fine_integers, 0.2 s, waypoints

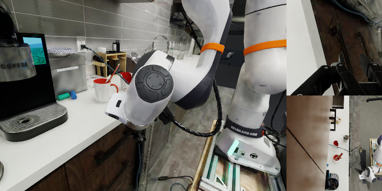R 350 270 215, 45 -45 -77, -77 24 -59, 32. Camera 91 629 554, 47 -78 -40, -83 -55 9
35027,26984,21509,-15716,23607,-9989,3232

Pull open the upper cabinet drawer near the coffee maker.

36083,29984,18967,-16263,22803,-10532,3225
